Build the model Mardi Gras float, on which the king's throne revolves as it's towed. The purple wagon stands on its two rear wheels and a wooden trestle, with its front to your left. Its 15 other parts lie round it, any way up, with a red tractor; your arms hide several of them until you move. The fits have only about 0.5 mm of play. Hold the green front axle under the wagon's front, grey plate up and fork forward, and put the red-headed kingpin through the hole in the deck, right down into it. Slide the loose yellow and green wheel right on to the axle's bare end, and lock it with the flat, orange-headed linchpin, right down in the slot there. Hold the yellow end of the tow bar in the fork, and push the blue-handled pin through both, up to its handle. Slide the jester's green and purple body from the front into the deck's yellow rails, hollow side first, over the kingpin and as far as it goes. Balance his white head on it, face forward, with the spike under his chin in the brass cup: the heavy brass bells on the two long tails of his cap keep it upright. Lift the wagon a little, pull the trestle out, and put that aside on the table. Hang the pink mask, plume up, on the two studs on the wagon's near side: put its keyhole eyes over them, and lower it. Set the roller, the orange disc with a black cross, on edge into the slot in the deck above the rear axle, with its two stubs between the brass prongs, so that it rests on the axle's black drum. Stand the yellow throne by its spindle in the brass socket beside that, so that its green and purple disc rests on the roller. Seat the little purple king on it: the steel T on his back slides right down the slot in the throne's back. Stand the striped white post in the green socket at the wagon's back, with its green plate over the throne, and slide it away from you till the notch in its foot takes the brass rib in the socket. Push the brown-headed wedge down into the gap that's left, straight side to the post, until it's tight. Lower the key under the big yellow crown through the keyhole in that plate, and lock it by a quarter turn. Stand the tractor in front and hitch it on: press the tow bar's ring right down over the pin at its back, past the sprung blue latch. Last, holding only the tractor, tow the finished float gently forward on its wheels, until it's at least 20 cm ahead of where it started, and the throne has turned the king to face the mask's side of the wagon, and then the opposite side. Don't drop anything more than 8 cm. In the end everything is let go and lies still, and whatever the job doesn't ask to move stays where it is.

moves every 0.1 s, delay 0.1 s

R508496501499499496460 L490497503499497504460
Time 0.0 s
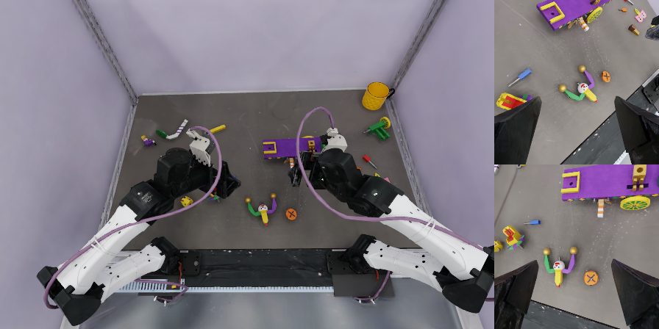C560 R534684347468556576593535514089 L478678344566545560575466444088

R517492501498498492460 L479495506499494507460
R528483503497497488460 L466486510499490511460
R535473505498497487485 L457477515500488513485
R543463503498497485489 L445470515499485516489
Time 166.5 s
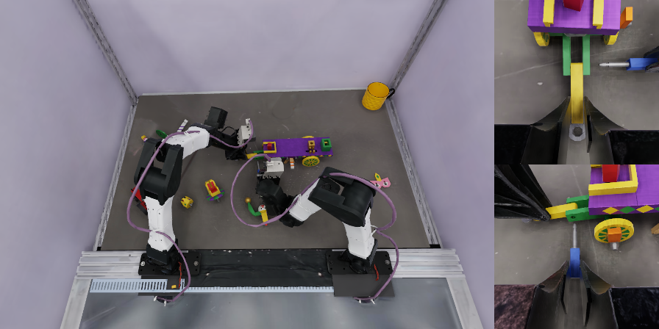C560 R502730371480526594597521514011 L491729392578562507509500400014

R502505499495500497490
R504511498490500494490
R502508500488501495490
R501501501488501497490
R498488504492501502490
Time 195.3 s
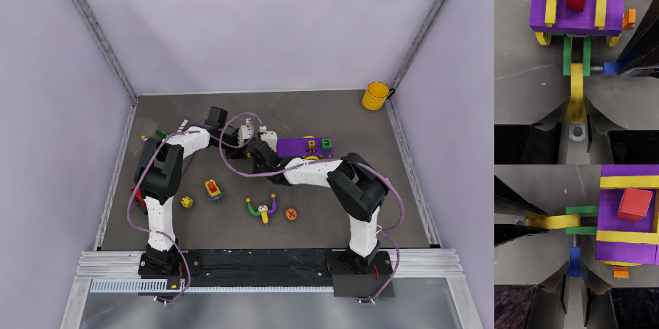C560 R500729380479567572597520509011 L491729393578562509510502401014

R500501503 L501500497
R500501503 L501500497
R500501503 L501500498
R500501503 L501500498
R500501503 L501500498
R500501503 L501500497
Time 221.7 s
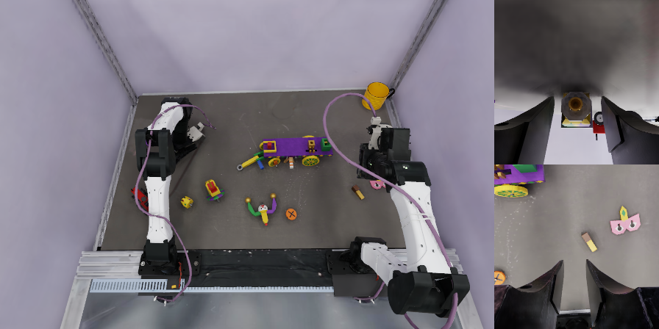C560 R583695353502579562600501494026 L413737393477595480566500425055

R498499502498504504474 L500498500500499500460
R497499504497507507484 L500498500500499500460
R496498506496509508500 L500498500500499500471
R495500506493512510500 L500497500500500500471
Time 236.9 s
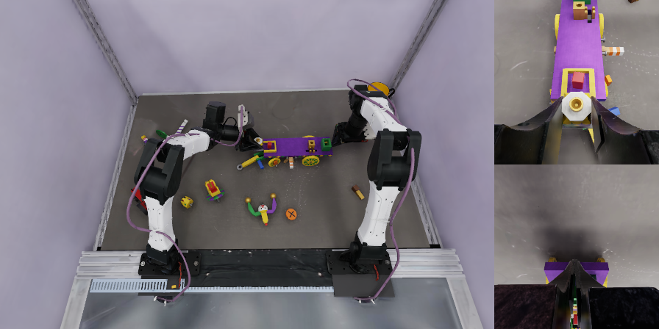C560 R573723395497600502502502400000 L505711395597525503503501400030

L505503500
L505504499
L505505499
L505507499
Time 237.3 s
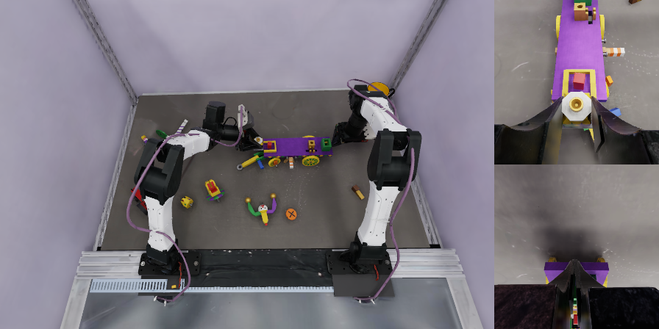C560 R573723395497600502502502400000 L505711395597524504503502400030

L505508498
L506509498
L506510498
L507509498
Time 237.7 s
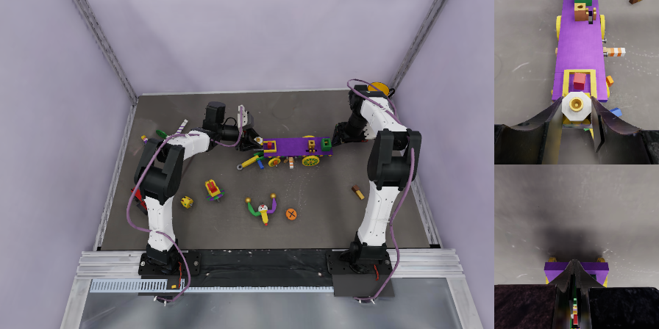C560 R573723395497600502502502400000 L505711395597524504503503400030

L508508498
L509507498
L509507498
L509507498
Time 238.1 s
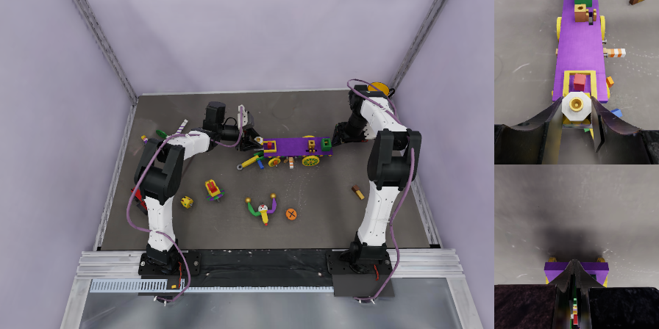C560 R573723395497600502502502400000 L505711395597523504504503400030

L508507498
L508507498
L508507498
L508507498
L508507498
L508507498
L507506498
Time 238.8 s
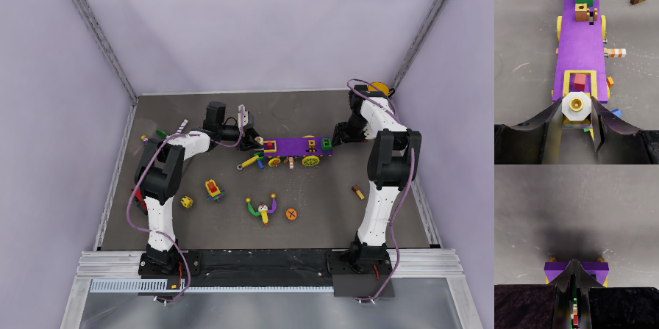C560 R573723395497600502502502400000 L505711395597524505504502400030

L506506498
L505504498
L502502500
L495501502
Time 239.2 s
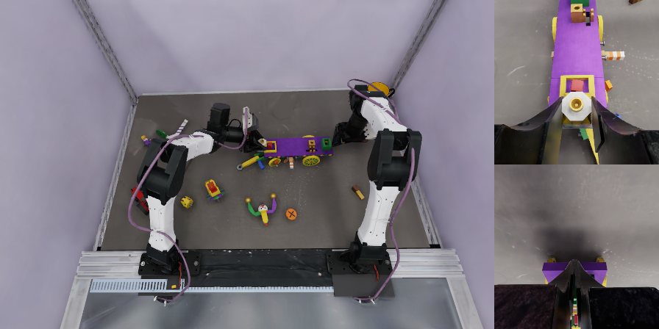C560 R573723395496600502502502400000 L508712394597524504503503400030

L495501502
L495501502
L495501502
L496501502
L496501502
L496501501
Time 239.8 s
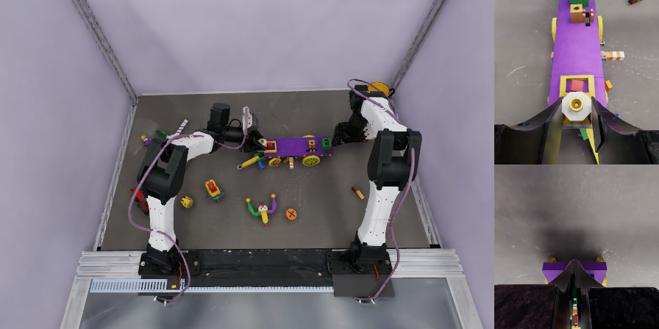C560 R573723395496600502502502400000 L509712394597524503503502400030

L497501501
L497501501
L500500501
L502500502
L505500502
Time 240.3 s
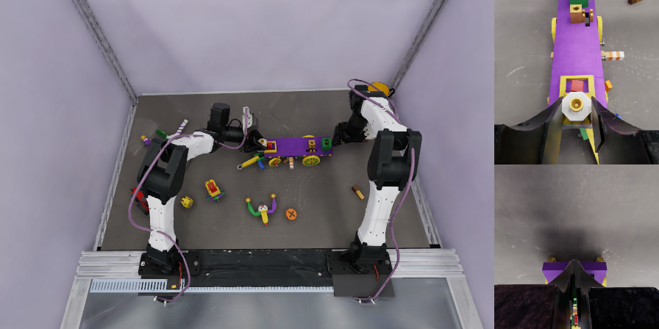C560 R573723395496600502502502400000 L509712394597524503502502400030

L507500502
L508500502
L508500503
L510500503
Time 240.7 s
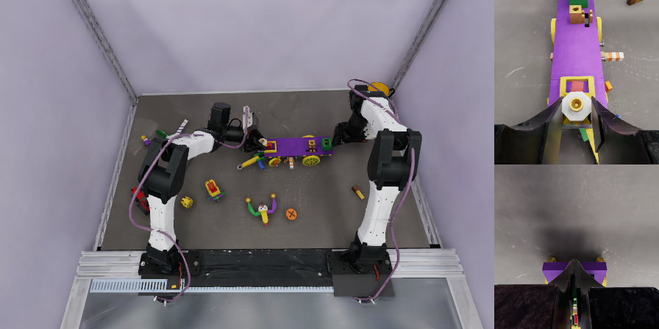C560 R573723395496600502502502400000 L509712394597524502502501400030

L511501502
L510501502
L509501502
L507501502
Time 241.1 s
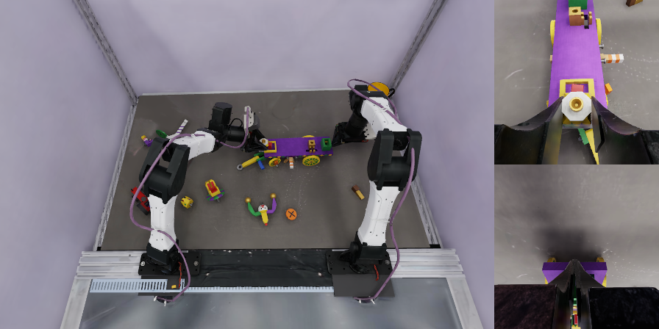C560 R573723395496600502502502400000 L510712394597524501501501400030

L507501503
L507501503
L507501502
L506501502
L504501502
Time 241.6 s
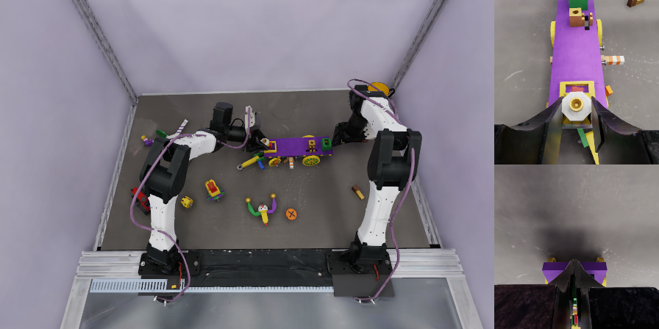C560 R573723395496600502502502400000 L511712394597524502502502400030

L501501502
L499501502
L499501502
hold
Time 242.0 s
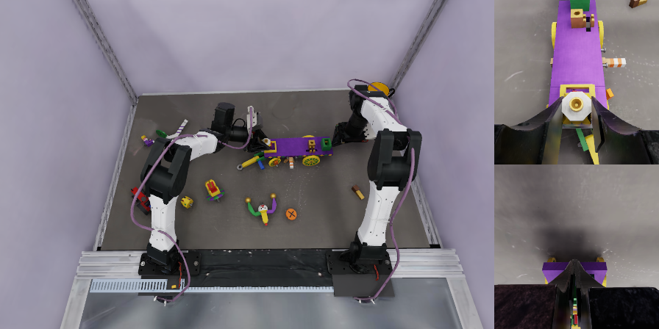C560 R573723395496600502502502400000 L512712394597524503503501400030

L499501502
L499501501
L499500501
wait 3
L502500501
L505500501
L508500501
L510499501
L512500501
L512500501
L511500500
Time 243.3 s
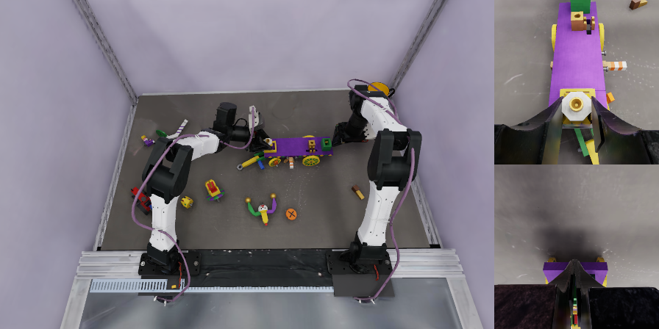C560 R573723395497600502502502400000 L514712395597524503503501400030

L510501499
L508501499
L506500499
L505501499
